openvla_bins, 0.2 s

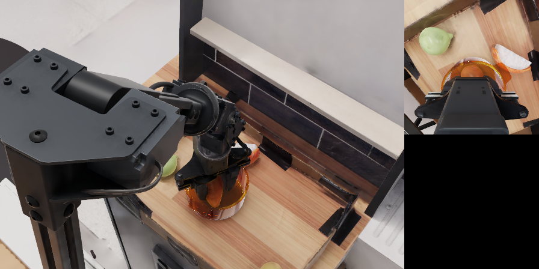R 15 66 676, 0 56 83, 92 -33 21, 28. Camera 619, 0 -57 -82

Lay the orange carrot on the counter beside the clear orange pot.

128 127 128 128 127 127 0
